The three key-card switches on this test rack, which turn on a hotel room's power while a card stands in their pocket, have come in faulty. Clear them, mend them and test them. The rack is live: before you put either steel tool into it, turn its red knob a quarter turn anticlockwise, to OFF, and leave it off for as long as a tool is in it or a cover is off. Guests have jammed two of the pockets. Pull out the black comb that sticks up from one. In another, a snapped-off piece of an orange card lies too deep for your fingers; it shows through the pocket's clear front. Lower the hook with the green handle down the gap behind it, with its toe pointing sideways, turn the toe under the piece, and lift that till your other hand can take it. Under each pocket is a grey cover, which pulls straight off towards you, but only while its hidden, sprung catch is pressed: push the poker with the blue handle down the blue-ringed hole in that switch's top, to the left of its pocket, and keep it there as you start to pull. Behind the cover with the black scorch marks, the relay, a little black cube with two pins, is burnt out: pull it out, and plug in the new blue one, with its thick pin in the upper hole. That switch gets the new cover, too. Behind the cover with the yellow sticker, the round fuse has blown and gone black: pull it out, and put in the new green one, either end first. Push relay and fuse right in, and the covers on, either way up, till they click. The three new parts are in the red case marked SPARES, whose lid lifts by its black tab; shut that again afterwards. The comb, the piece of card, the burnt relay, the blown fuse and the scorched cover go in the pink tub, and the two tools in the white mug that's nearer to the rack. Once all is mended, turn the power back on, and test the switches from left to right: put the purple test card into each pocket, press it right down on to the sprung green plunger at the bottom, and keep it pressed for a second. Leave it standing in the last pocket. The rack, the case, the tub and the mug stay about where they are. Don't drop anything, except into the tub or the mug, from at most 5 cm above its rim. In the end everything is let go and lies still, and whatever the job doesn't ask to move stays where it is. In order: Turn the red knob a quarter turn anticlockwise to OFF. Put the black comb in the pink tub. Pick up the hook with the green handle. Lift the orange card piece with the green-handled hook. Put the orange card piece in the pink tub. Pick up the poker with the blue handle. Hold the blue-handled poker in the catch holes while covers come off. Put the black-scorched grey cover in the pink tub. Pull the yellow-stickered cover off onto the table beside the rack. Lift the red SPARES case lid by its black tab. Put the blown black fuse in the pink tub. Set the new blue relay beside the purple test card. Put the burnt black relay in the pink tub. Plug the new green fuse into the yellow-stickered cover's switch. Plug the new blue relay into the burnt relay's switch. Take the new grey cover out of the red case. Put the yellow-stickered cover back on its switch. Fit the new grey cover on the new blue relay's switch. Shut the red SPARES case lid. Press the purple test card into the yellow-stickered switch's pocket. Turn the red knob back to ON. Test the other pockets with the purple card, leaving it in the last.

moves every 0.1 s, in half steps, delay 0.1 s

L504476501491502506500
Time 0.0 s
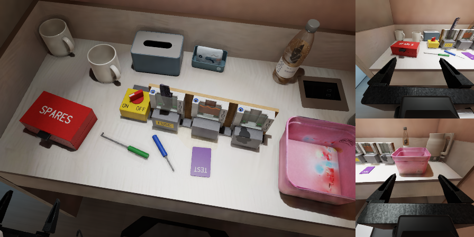C559 R584646253522502597598501478101 L423644288517498599599502483101

R498502500 L509452502484504512500
R498504500 L519414520471510519488
R498502500 L527396537463514525488
L540392567460518530484
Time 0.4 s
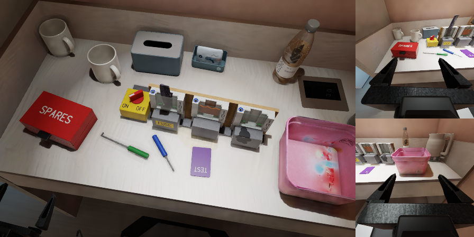C559 R584646253522502597597501478101 L425633290520513597597509479094

L546402586460518530490
L552428605460518530487
L557444616462520529491
L565472623463520527488
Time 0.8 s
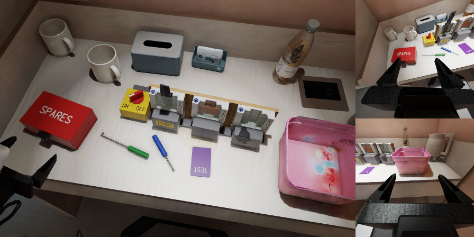C559 R584646253522502597597501478101 L435615310526546585589523460075

L567490624467518526492
L571516621467520526489
L570532619469520526493
L570554611468520524490
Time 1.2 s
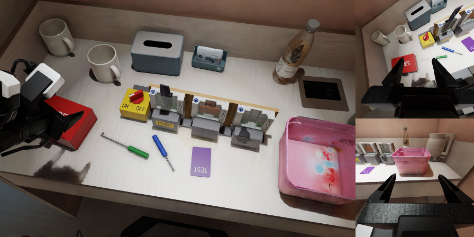C559 R584646253522502598598501478101 L447615330526565571579528445063

L573566604470520521493
L571582595472520521490
L569592587474520520493
L563602570473520518491
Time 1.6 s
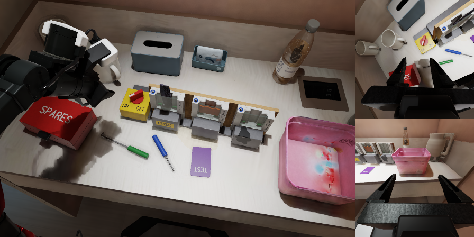C559 R584646253522502598598501478101 L462630352523582552564527428050

L559604560475518518494
L542586542481514515494
L531566528488510509500
L515532511495504503500
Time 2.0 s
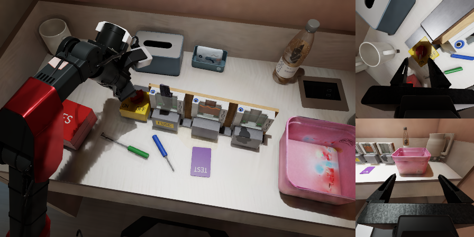C559 R584646253522502598598501478101 L470649361519591537554522419043

L507506503
L502496500
L500496498
hold
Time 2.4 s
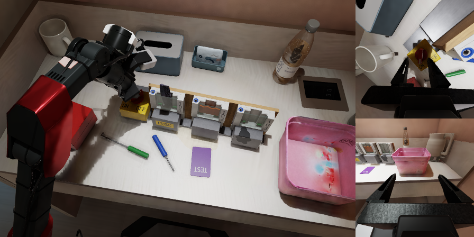C559 R584646253522502598598501478101 L471650362519591537553522418042

hold
hold
hold
hold
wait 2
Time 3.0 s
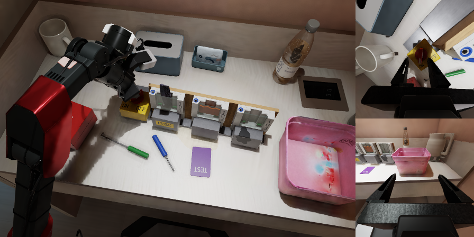C559 R584646253522502598598501478101 L471649362519591537553522418042

R503476505 L502512500497502503490
R504452509 L502524502493502504490
R506414525500498500494 L505528503493502504486
R509390539498498500494 L505534503493500504490
R502382563496496501492 L504520501497500503494
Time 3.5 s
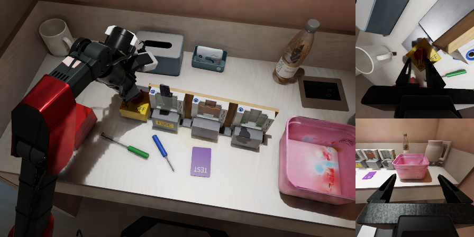C559 R586631256523500597597501477096 L471653362517593533552520417025

R495386579494494499495 L504510499
R493402596494500499493 L502504500498500500475
R483408606496500499495 L500504500498500500475
R453426619494490499493 L500500502500500500488
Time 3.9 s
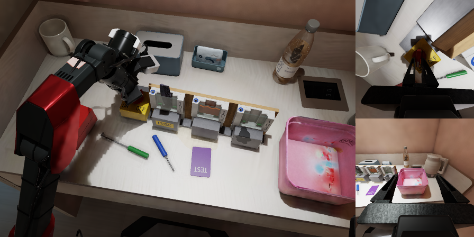C559 R586612268522499597597501478089 L472654361517593532552519417012

R454434623494496499495 L500500502500500500489
R441452628494496499494 L500500502500500500489
R433462630 L501500504502500500489
R418480627496496499494
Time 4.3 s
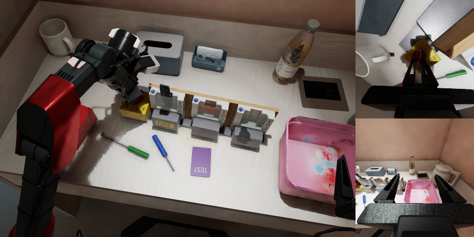C559 R577598290520500598598501480082 L472654361517593532552519417012

R411490625
R401508617496496499494 L500502502497482495490
R394518612 L500502502493464489490
R386532604495496497494 L500500502490442482490
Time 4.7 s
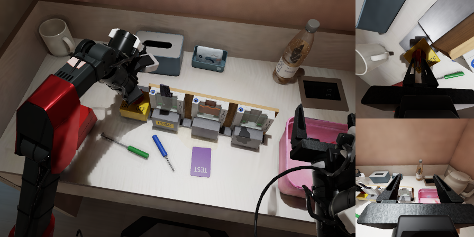C559 R559594313519500598598502481075 L472654361517593532563515424011

R380540597 L500502502486426476490
R377552583497496497495 L500502502486420473490
R374560576 L500502502486418473490
R373572564498498498495 L500502502486418473490
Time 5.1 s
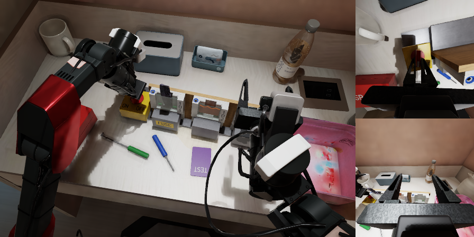C559 R538600329517499598598501483069 L472654361516593532595494470011

R373578555 L502502502485418471490
R372588543498496498495 L502504500485420471490
R374592533 L502504500486422473490
R378600522497498497495 L502502502489440478490
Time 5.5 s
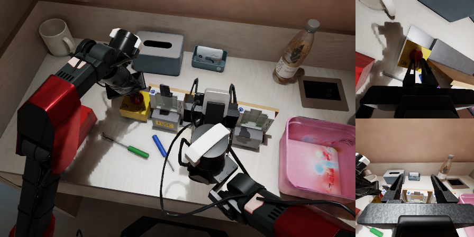C559 R518611336517499599599502483064 L472654361516593532594476523012

R380604513 L502502502492456483490
R397598507 L502504500496478491490
R415590505500496498500 L502502502497494497490
R453558521 L502502502498500498518
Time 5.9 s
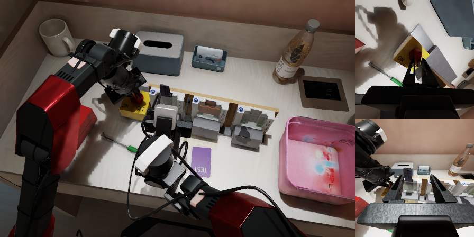C559 R498627339516499599599501484061 L472654361516593533583469547012

R481532535 L502504502500500498518
R498512527 L502504502500500498515
R505502513
hold
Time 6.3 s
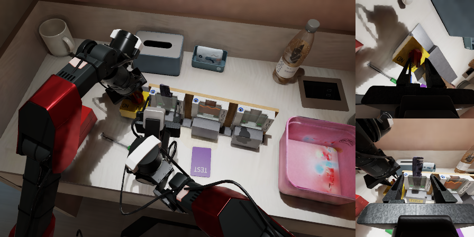C559 R493633343515499599599501485061 L472655361517593532583469547029

hold
L500482500505500497507
L498466498511502495507
L497460497513504495510
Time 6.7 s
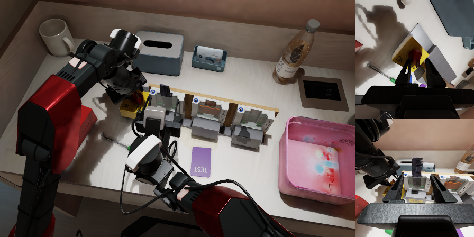C559 R493633343515499599599501485061 L472653362518592534582467546035

L497462497513504495507
L498480498507502496500
L498490498504502499500
hold
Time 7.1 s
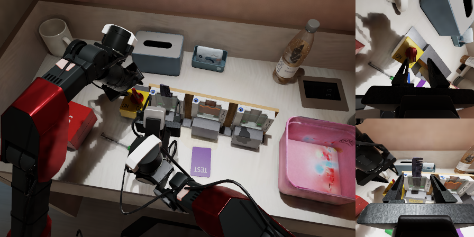C559 R493633343515499599599501485061 L472647361521589540582462543041

hold
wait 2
R502500516
R505498530498502500500
R510498543498502500491
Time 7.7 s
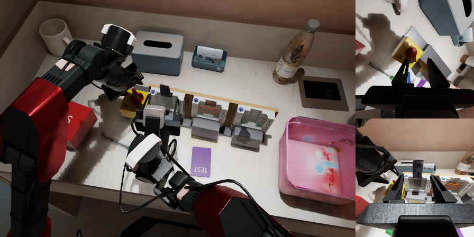C559 R493631344515499599599501485061 L472647361521589540582462542041

R511506547498502498491
R509508541500502498489
R508508535500500500493
R505510521
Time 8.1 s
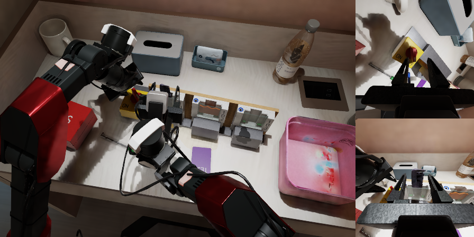C559 R495631351515499599599501485049 L472647361521589540582462542041

R505508511
R501506504500502498460
R500504502500502500460
R500504502498500500466
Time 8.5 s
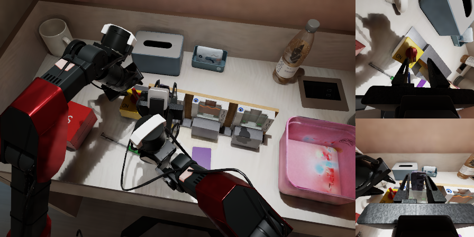C559 R495631354515499599599501485024 L472647361521589540582462542041

R500506500498500500476
R500506500500500500476
R500504500500500500476
R502488500500500502490
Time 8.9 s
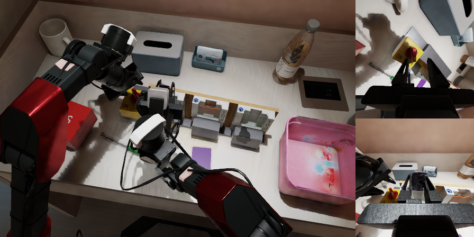C559 R495631354515499599599501485024 L472647361521589540582462542041

R502470500503500503490
R502454500
R502444500
R504436499
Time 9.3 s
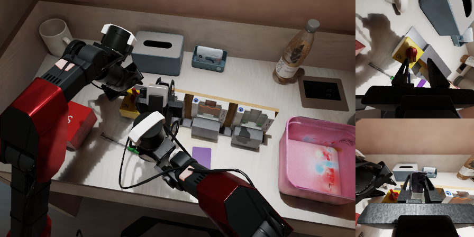C559 R495628354515499599599501485024 L472647361521589540582462542041

R504436499
R501436496500502500490
R498438492498502498490
R494456473
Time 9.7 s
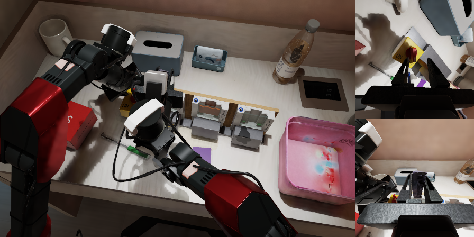C559 R495617353515500599599500485024 L472647361521589540582462542041

R491474459
R488492466
R494496483
R501496496
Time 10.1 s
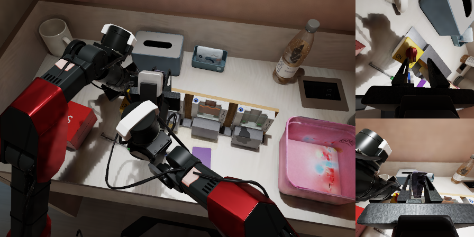C559 R493613348515500599599500485024 L472647361521589540582462542041

R504498499
hold
hold
hold
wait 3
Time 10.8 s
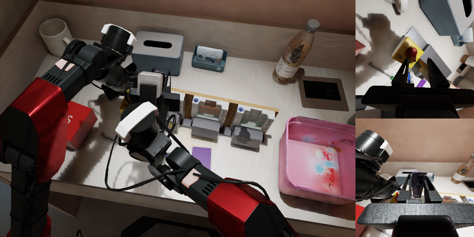C559 R493612348515500599599500485024 L472647361521589540582462542041

hold
R523504495494502501490
R546506487490502502490
R586506474482506504490
R613504464477508507490
R631500456475510506490
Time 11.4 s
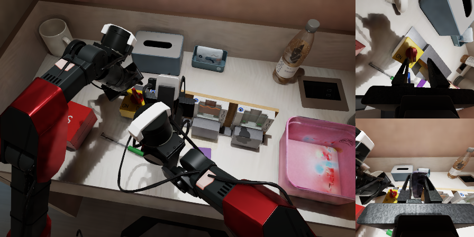C559 R507617344519512597598502481024 L472647361521589540582462542041

R637498453475510508490
R637502453475510508490
R637504453475510508490
R637506453475510508490
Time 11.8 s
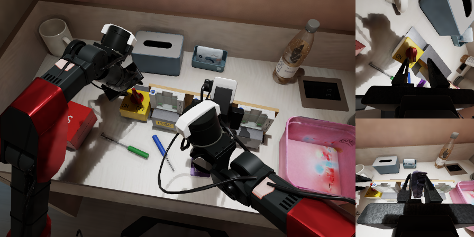C559 R532620336524531592597502474024 L472647361521589540582462542041

R637506453475510508490
R635506453476512510490
R635508453476512510490
R635510455475512508490
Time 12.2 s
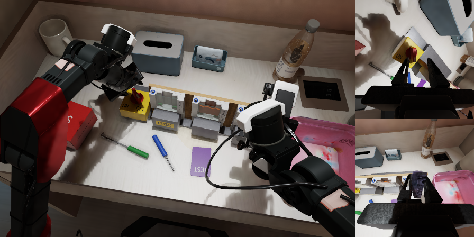C559 R557623328527549583595503468024 L472647361521589540582462542041

R637510455473512508490
R635512455473512508490
R635514455475512508490
R611538465481510506490
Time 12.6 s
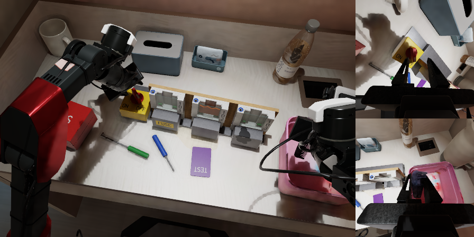C559 R580626320528564572593501463024 L472647361521589540582462542041

R586562472485510505490
R543586482490504502490
R517592492
R501584496
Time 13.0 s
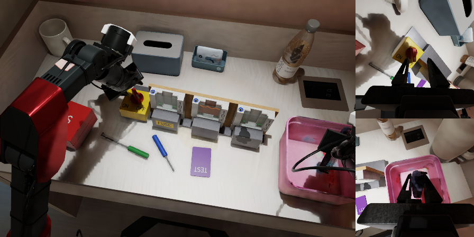C559 R594637316531569566590500457024 L472647361521589540582462542041

R497572497
R498544498496498501525
R498522498496498501525
R497506503498498500521
